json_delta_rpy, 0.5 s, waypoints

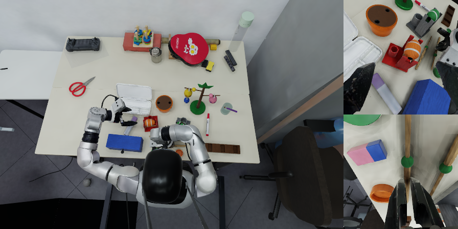R 193 -5 16, 0 -26 -97, 100 3 -1, 7. L 298 194 150, 22 -79 -57, -85 -44 29, 83. Camera -5 -18 1004, 35 2 -94, 6 -100 0

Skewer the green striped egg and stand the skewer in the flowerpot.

{"right": {"position": {"x": 0.8, "y": 0.4, "z": 34.6}, "rotation": {"roll": 0.0, "pitch": -0.1, "yaw": 0.0}, "grip": 0.00}, "left": {"rotation": {"roll": 0.0, "pitch": 0.1, "yaw": 0.0}}}
